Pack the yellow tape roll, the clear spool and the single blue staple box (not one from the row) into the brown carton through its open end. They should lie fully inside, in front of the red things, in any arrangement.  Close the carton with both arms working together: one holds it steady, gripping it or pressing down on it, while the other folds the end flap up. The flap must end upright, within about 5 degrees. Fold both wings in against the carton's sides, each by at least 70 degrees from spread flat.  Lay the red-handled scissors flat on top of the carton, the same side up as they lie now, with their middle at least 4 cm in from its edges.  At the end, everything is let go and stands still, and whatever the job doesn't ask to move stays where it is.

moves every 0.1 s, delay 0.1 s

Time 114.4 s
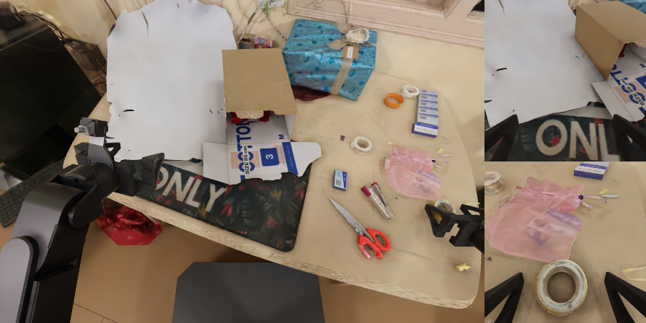C560 R627636297500557582600500500087e608583187 L445599316522550584597500475099e417600203

hold
hold
hold
R499499500500500500460
R499499500500500500460
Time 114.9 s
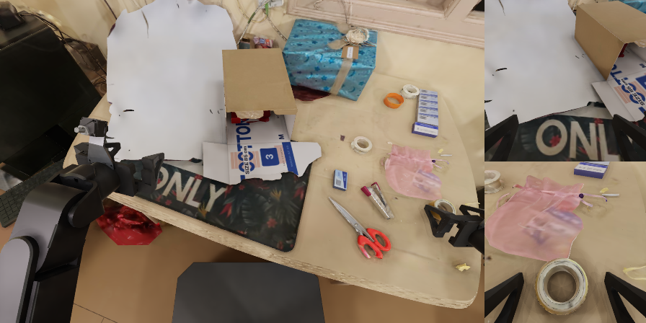C560 R627636297500557582600500500080e608583187 L445599316522550584597500475099e417600203

R500499500500500500460
R500499500500500500460
R500499500500500500460
R500499500500500500460
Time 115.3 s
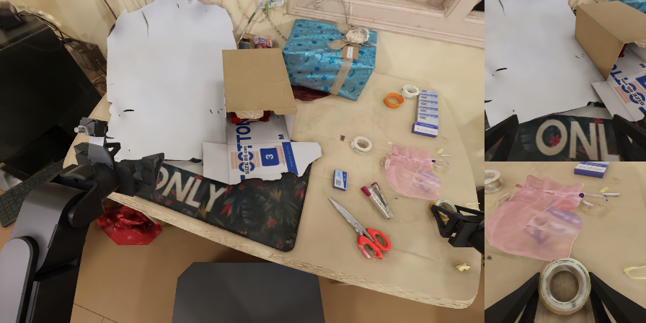C560 R627637297500557582600500499050e608583187 L445599316522550584597500475099e417600203

R500499500500500500460
R500492500
R500486500
R498471501
